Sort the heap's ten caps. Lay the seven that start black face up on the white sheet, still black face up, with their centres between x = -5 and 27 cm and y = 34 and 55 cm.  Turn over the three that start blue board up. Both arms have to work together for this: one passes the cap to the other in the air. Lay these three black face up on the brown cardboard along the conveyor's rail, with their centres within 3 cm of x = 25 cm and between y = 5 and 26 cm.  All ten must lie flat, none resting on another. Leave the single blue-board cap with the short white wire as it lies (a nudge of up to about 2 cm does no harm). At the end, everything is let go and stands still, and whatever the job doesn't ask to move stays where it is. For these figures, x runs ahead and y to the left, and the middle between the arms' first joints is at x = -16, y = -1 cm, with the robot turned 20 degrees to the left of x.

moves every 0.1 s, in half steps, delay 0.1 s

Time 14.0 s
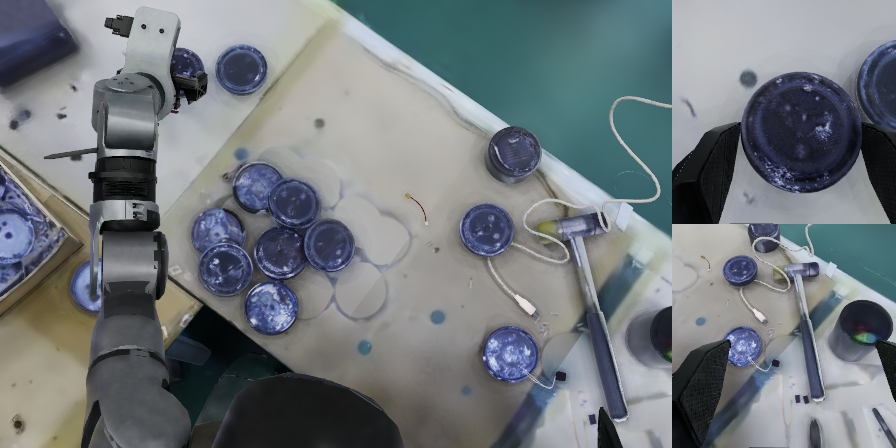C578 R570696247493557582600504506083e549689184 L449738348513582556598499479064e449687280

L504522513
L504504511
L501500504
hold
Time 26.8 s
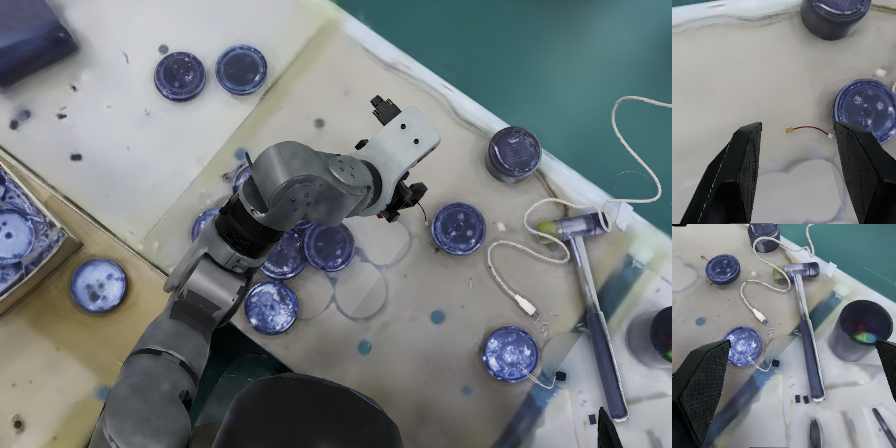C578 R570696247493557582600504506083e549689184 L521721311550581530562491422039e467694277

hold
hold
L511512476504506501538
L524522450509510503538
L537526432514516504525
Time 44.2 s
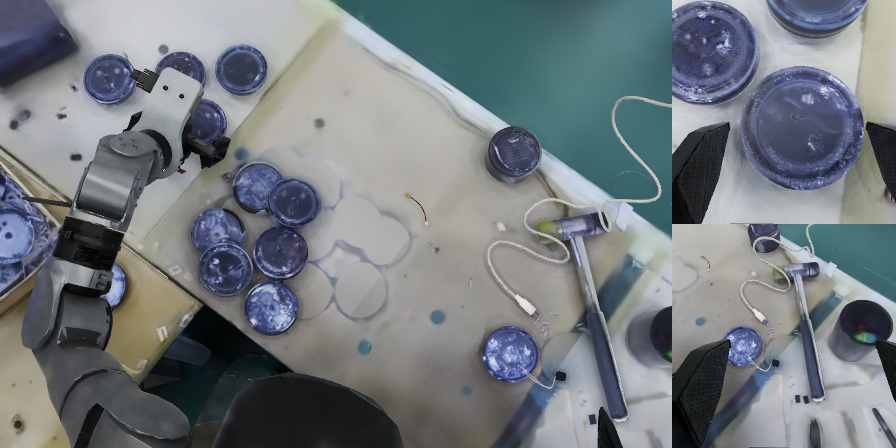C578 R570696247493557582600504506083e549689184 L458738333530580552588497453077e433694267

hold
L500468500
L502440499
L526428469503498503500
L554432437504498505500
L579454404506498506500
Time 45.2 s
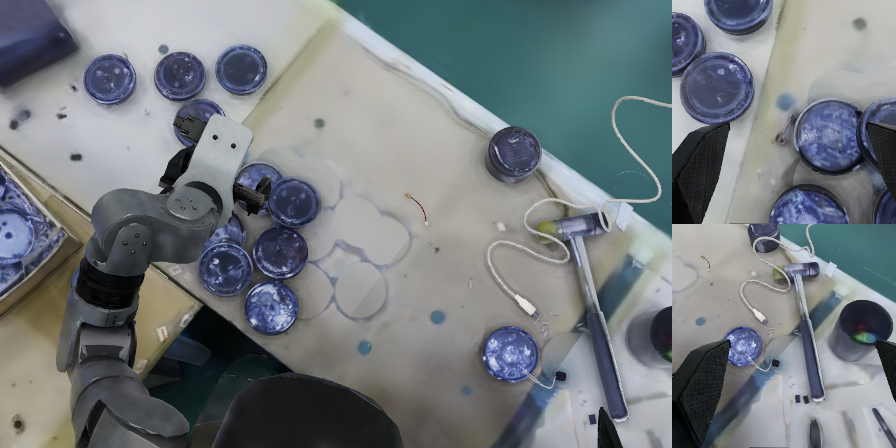C578 R570696247493557582600504506083e549689184 L474725312518578560591510459077e438703262

L571502413504502505500e500510481
L555512435e491500492
L541516449499502503500
L524514469
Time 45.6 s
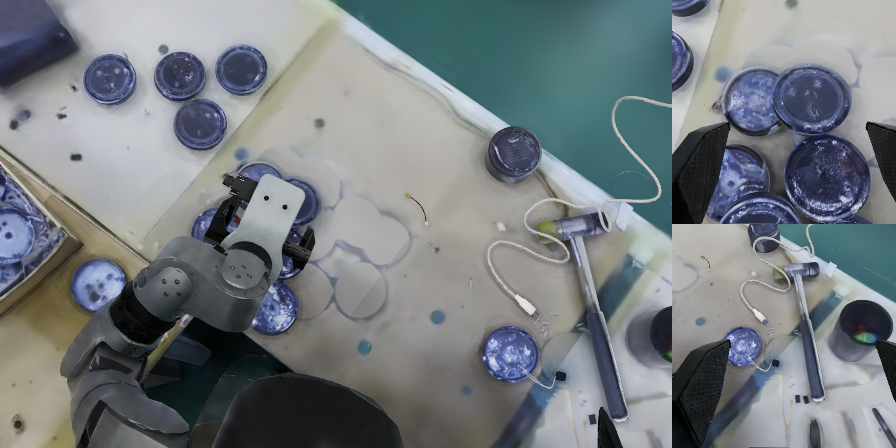C578 R570696247493557582600504506083e549689184 L484725300517577561590513459077e440705258

L511510482
L504506492
L502506493
L503506495
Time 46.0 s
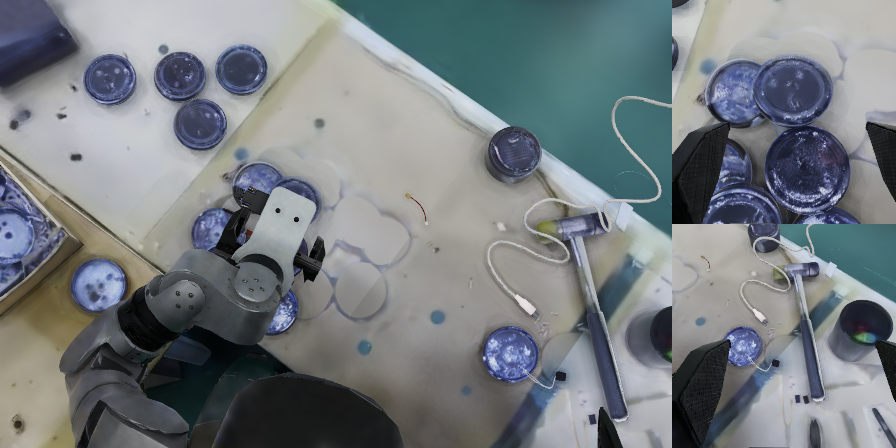C578 R570696247493557582600504506083e549689184 L485726299516577561590513459077e440705258

L501504496
L501504497
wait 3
L503520518501494504500
L510540539502488506500
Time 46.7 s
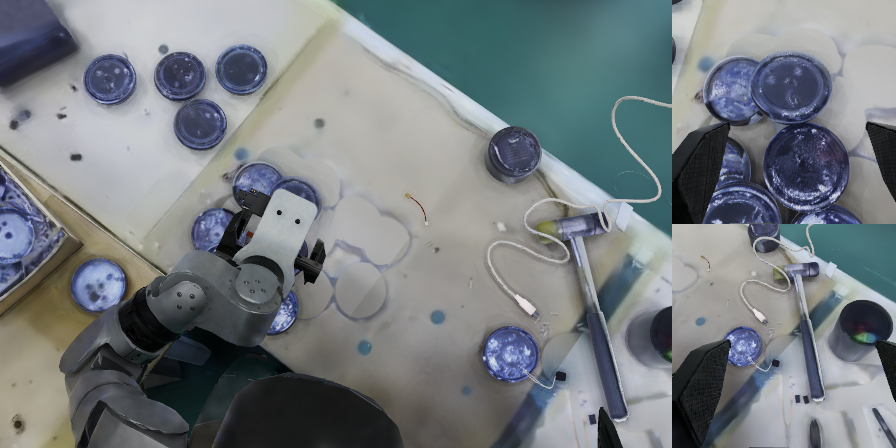C578 R570696247493557582600504506083e549689184 L485727299515578561590514460077e441705258

L509550550502488508500
L504550551502492508500
L501538537503496503500
L503528529
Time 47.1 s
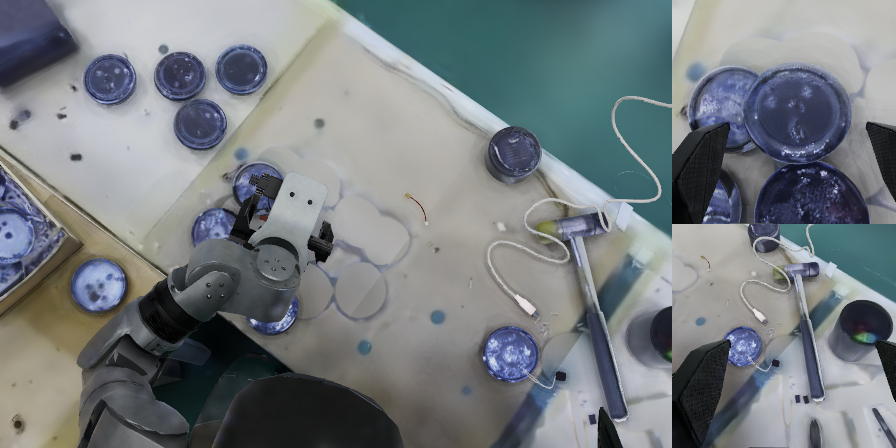C578 R570696247493557582600504506083e549689184 L486736306509578562592517464077e444706259

L503512516
L501504510
L502496506
L502494506
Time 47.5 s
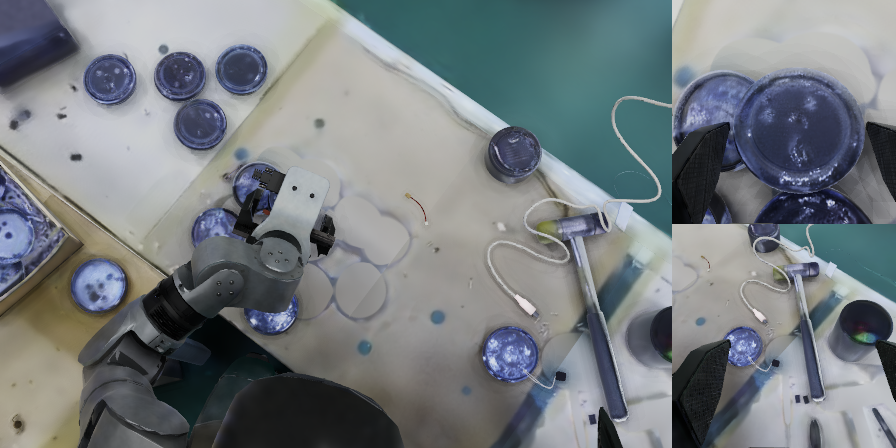C578 R570696247493557582600504506083e549689184 L486738308510578562592517465077e444706259

L502494506502500499462
L502494506502500499462
L501496502500500500475
L499498503500500500476
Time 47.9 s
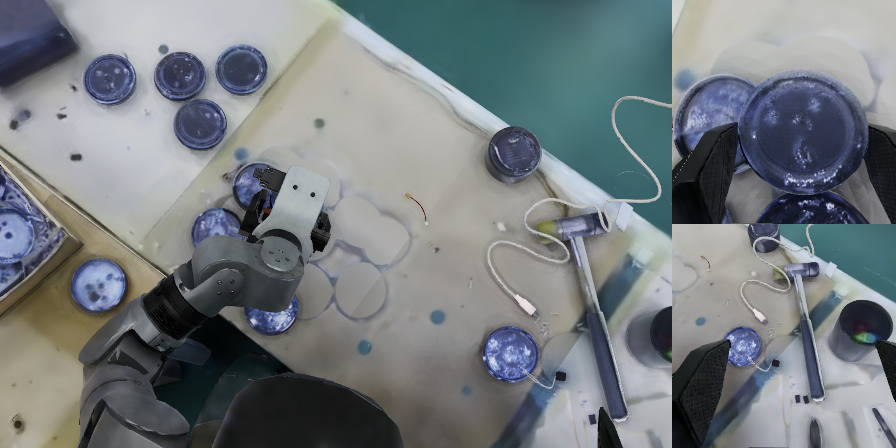C578 R570696247493557582600504506083e549689184 L487738308510578562592517465064e444706260

L499498503500500500476
hold
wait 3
L502472499
L503442501
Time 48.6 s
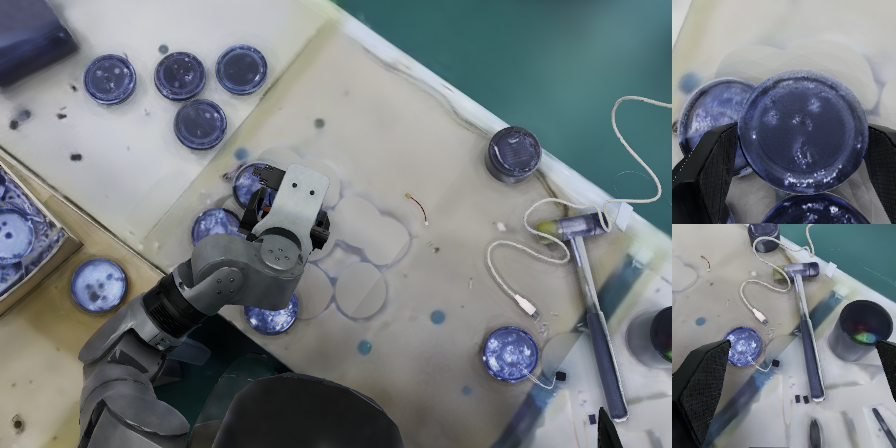C578 R570696247493557582600504506083e549689184 L486737309508577563592518465064e444706260

L469430514503486497490
L432436523506474492490
L387462535512460490490
L371482543515454489490
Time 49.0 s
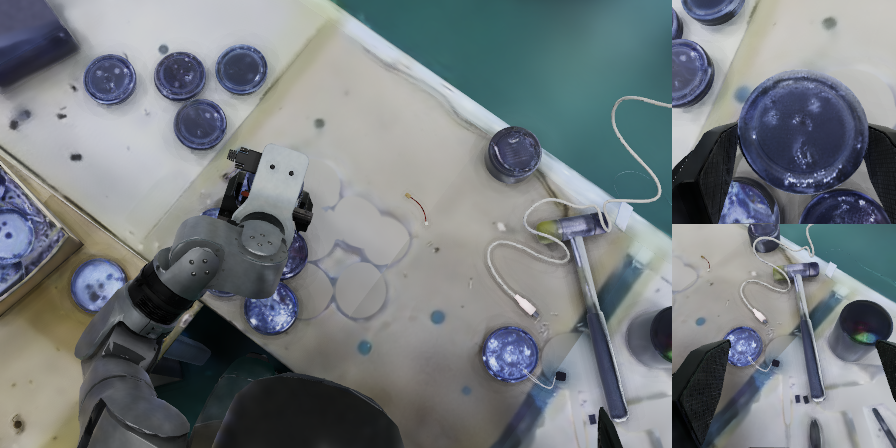C578 R570696247493557582600504506083e549689184 L475726313501575566596517478064e441704261

L362492548517448488490
L354490556520446490490
L352492557520446490490
L348496556520444490490
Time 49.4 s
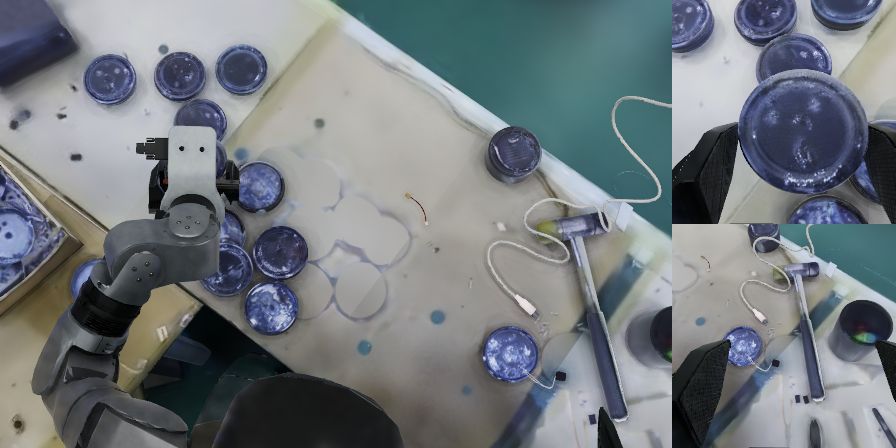C578 R570696247493557582600504506083e549689184 L449726322484570570599510512064e432702255

L350496551518444492490
L350498549518446492490
L370516539515454495490
L388532531511460496490e510506505
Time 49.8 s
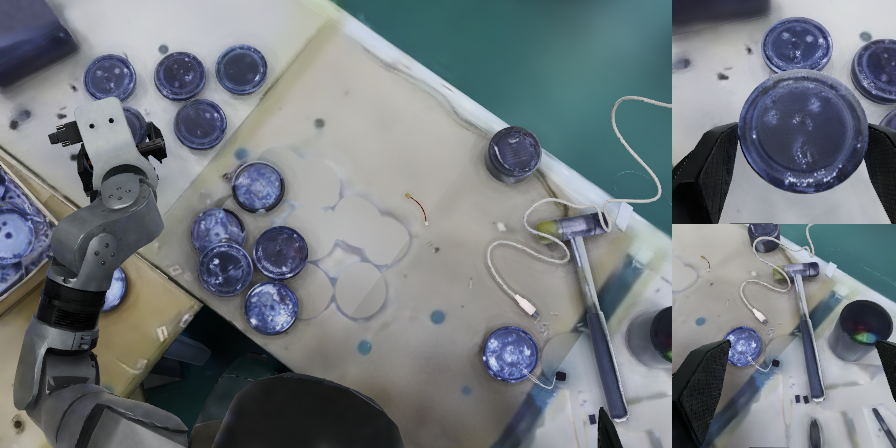C578 R570696247493557582600504506083e549689184 L429728329470565569593503538064e430701254

L427546521508474500490e518512503
L455556510504486501490
L473546502504494505490
L487534500
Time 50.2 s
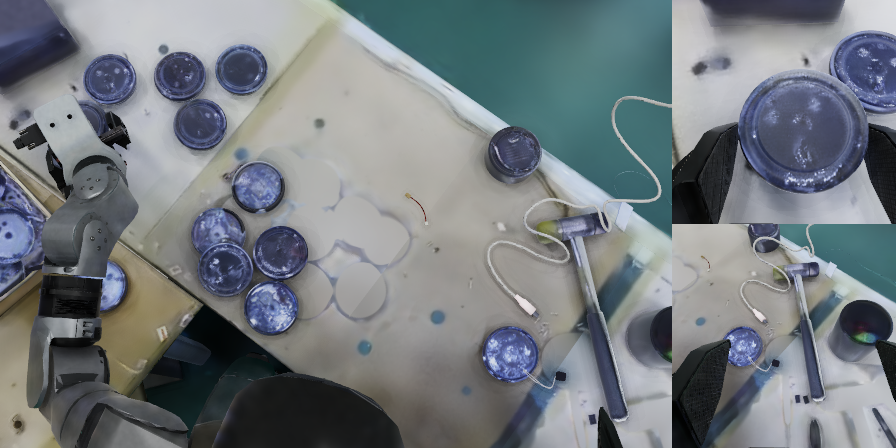C578 R570696247493557582600504506083e549689184 L420736331463564568588499548064e432702254

L494516500
L496506499
hold
hold
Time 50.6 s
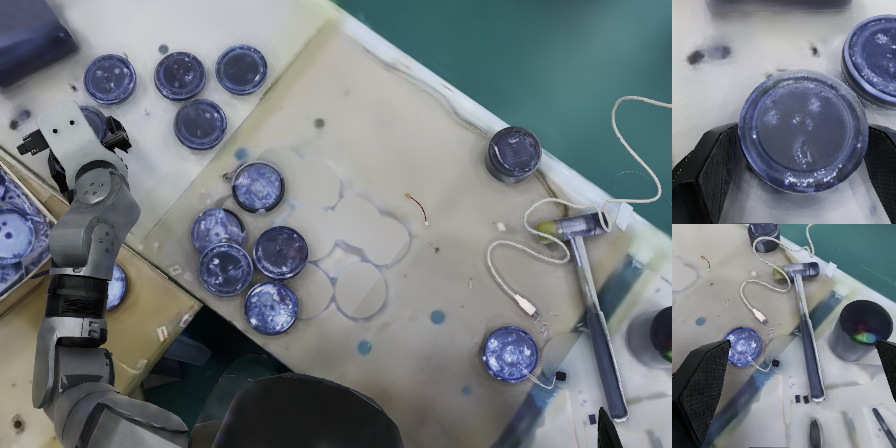C578 R570696247493557582600504506083e549689184 L420738331463563568587500549064e432703254

hold
hold
hold
L497500499498500501514
L497502499498500501514
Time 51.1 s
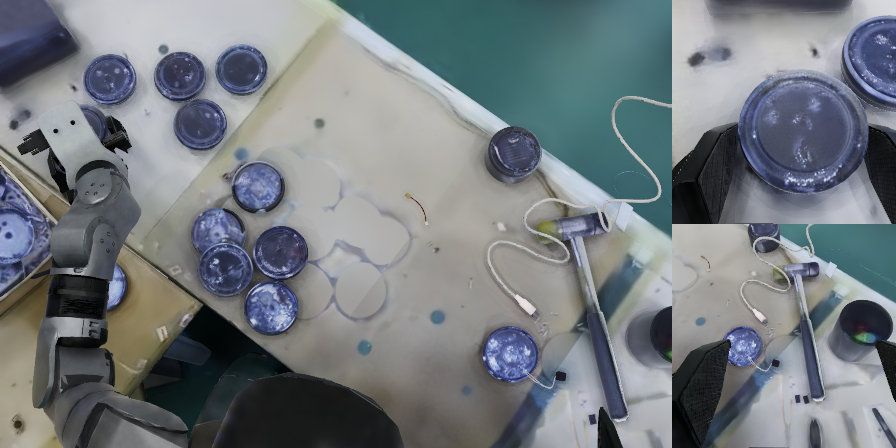C578 R570696247493557582600504506083e549689184 L420738332462562568587500548065e433703254

L497502499498500501511
hold
hold
hold
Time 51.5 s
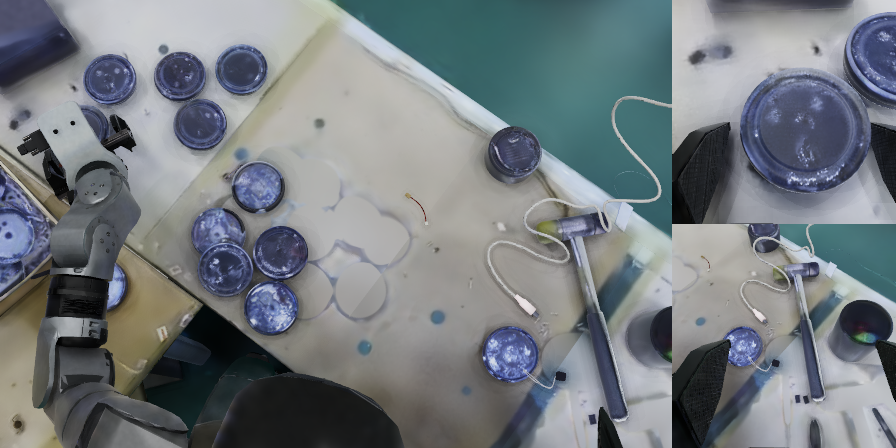C578 R570696247493557582600504506083e549689184 L419739331462563568587501548077e432703254

hold
L500470500
L503442501
L513398507501510497500
L520378510499518496500
L553386496495540497500
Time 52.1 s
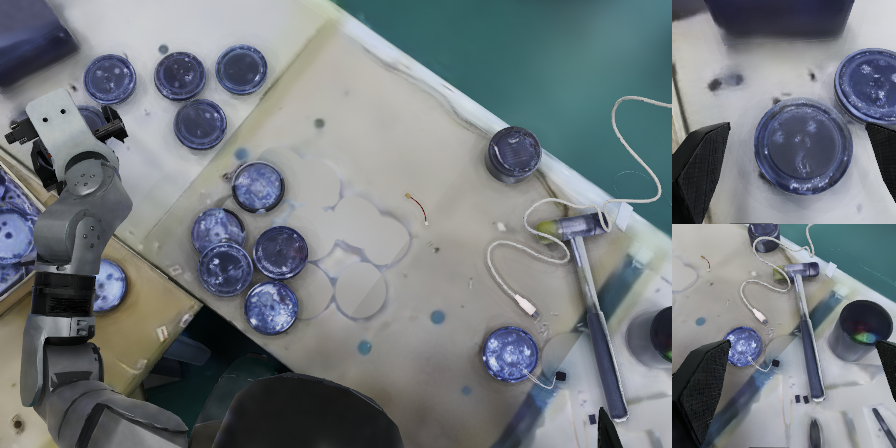C578 R570696247493557582600504506083e549689184 L420724332463562569589503545077e429699255

L582414474489554499500
L605452453487566500500
L610474442487570500500
L615490432487570500500
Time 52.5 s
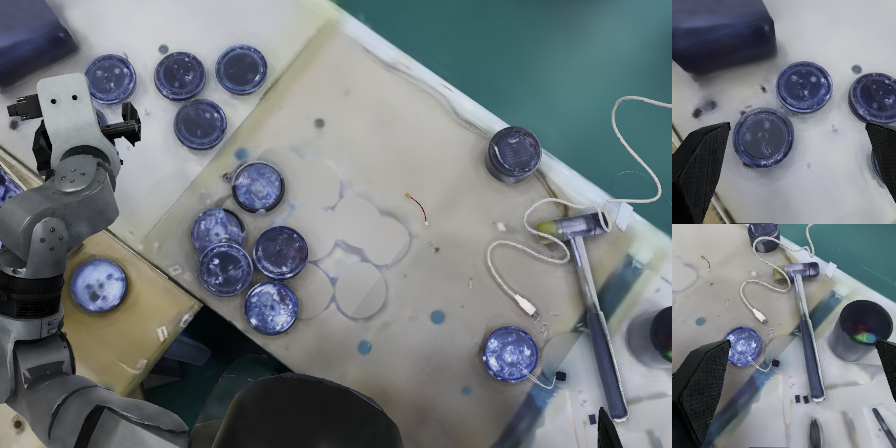C578 R570696247493557582600504506083e549689184 L436714325491568573600507507077e424694256

L618490429487570498500
L621494418487570498500
L619498410487570500500
L614514403485570500500
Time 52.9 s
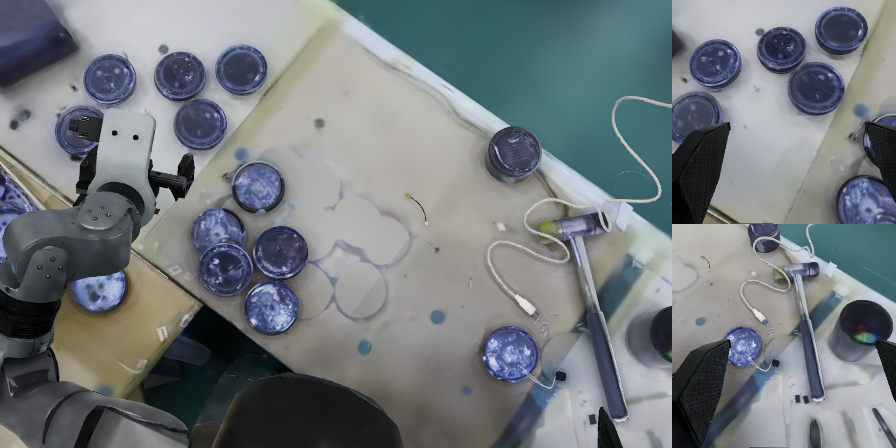C578 R570696247493557582600504506083e549689184 L454712314516572567595506471077e421691254

L608524403485570500500e483480493
L590542405484566501500e489492487
L573552412487560500500
L554556431489548499500
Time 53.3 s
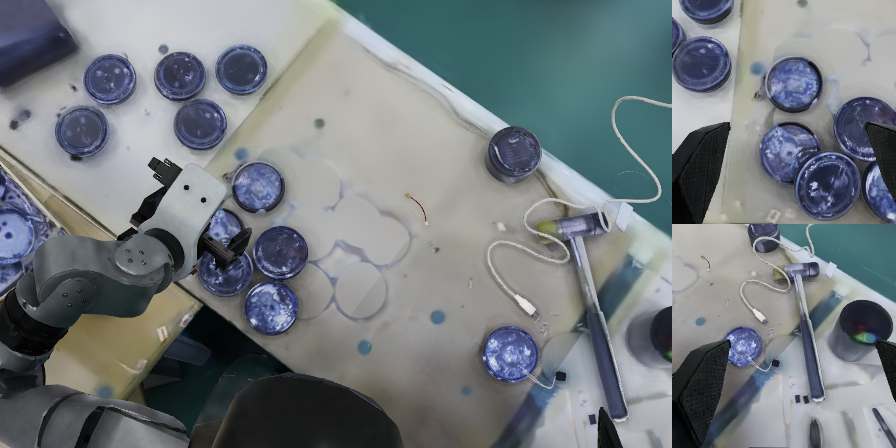C578 R570696247493557582600504506083e549689184 L472719296543577547573501432077e419690252

L534558441492542502500e496508474
L517548459495530504500e483484480
L516536470498524501500
L517516486499512496500
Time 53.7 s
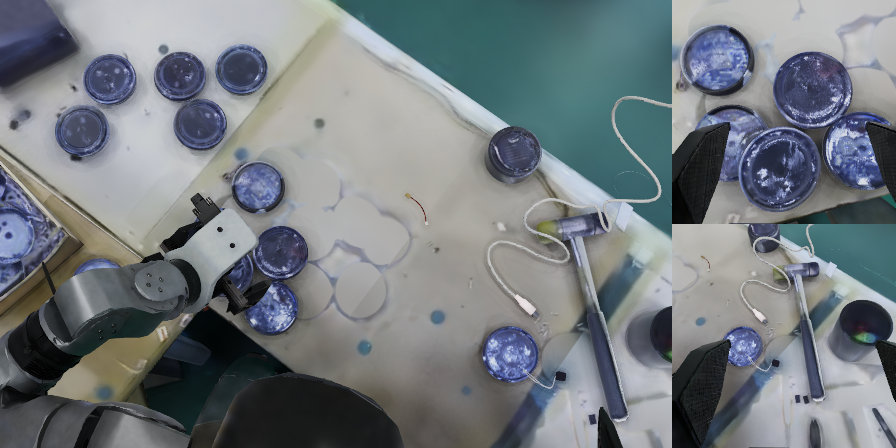C578 R570696247493557582600504506083e549689184 L476727288548580536559500419077e419691249

L508506493
hold
hold
hold
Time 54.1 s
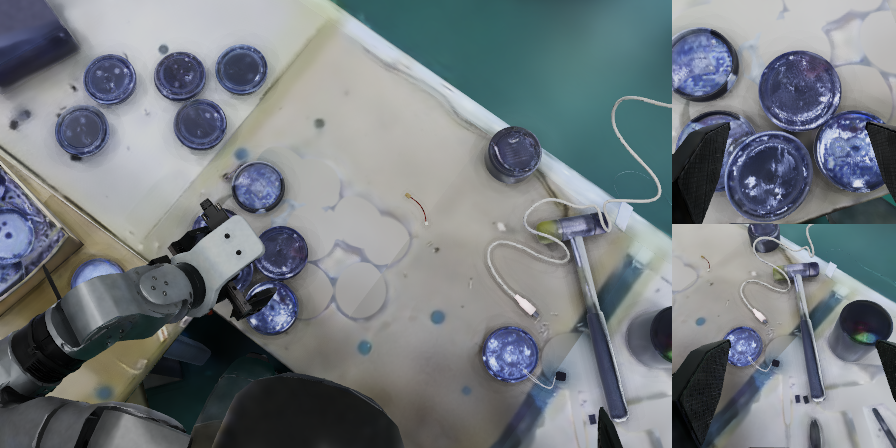C578 R570696247493557582600504506083e549689184 L477727288549580535558500419077e420692250

L516522505
L529542512
L531554520
L527556519
L521544514
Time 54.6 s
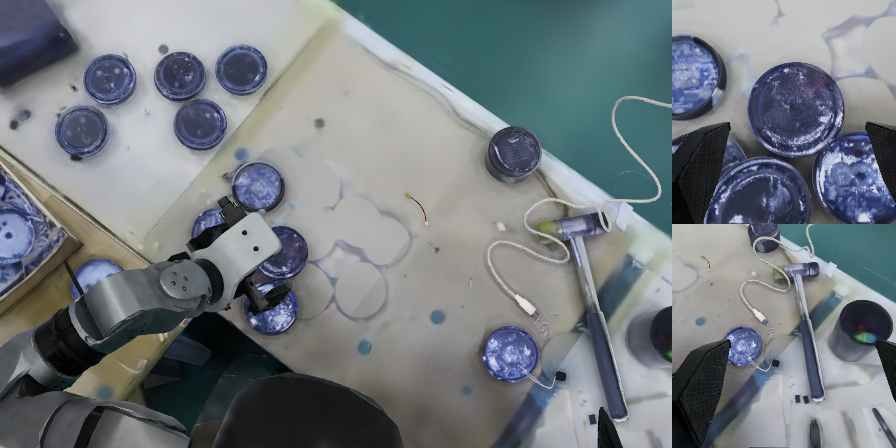C578 R570696247493557582600504506083e549689184 L481734291550579535558499419077e423695251

L516534510
L508518504
L503508503
hold
